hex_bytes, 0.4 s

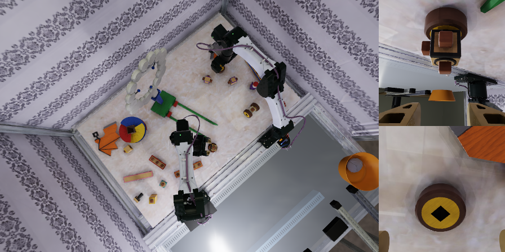R 175 891 446, -1 100 2, 70 0 71, 85. L 89 841 -15, 70 70 -11, 14 2 99, 36. Camera 950, -1 99 11, 100 1 0

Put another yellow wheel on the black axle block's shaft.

81B7C591F7EC7BD8161AA8008018018057FF7FE9ED
